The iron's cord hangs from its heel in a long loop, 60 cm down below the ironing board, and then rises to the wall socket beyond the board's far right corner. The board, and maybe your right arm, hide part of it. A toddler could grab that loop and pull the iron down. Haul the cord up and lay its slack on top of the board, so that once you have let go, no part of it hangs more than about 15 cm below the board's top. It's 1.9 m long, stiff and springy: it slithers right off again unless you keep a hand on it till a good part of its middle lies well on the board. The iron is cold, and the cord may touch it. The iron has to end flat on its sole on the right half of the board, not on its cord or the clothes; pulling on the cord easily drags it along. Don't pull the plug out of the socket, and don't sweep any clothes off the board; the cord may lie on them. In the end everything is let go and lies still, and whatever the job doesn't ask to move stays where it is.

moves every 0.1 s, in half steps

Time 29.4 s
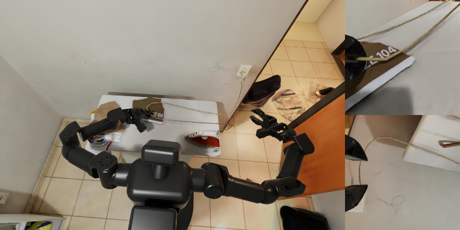C560 R634751403465548580489413548041e622719284 L468795424556567549441574467005e373725337

L493508422498486500496
L496508430498488500496
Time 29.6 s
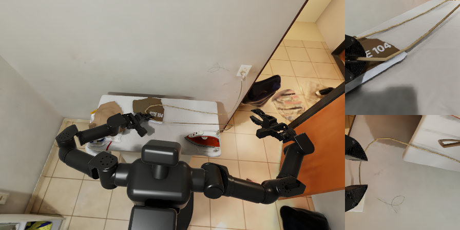C560 R634751403465548580489413548041e622719284 L467796417553567552443574464005e371725333

L501506460498496498525
L504504483498500498525
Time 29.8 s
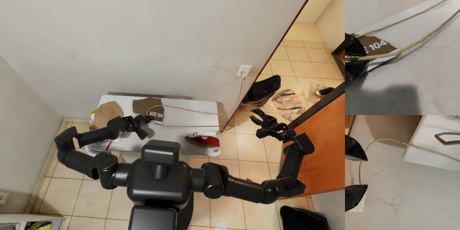C560 R634751403465548580489413548041e622719284 L467796414552567553443574463015e370725331

L502502496500500500519
L504502496500500500507
